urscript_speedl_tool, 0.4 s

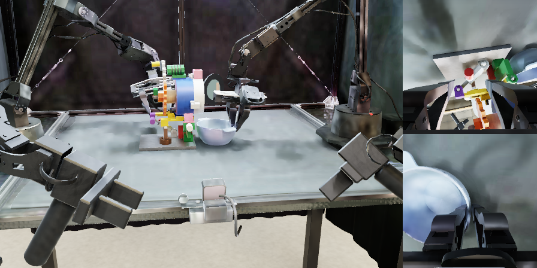R 99 320 1104, -12 99 -3, 98 12 18, 4. L -130 291 1163, 21 70 -69, 98 -18 11, 44. Camera 369, 0 30 95, 100 0 0

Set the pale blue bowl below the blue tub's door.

speedl(in_tool([-0.001, -0.004, 0.004, 0.00, 0.00, 0.00]), a=5) # right
rq_move(255) # right
speedl(in_tool([0.000, 0.000, 0.000, 0.00, 0.00, 0.00]), a=5) # left
rq_move(69) # left
